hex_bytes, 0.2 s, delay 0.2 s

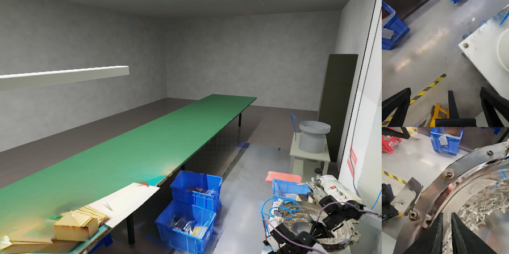R 608 893 978, -68 73 -1, -1 0 100, 10. L 376 926 855, -22 87 43, 90 1 44, 90. Camera 990, 0 30 95, 100 0 0

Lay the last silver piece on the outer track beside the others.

71291580574A78C8D7CB9800800800800800800000
